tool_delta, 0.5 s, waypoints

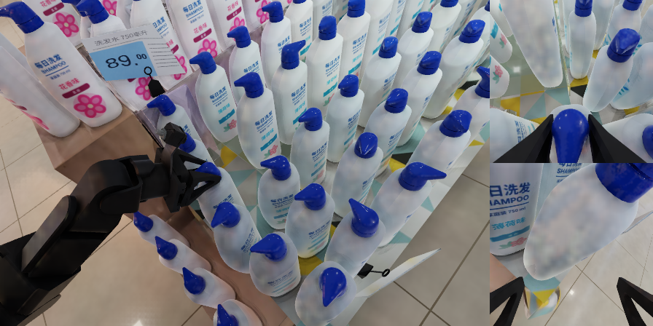R 22 463 -7, 37 60 71, 91 -39 -14, 99. L -149 377 255, 68 60 42, 54 -1 -84, 36. Camera 597, -17 80 57, 98 21 0

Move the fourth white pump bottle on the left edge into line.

L516503491500499500464
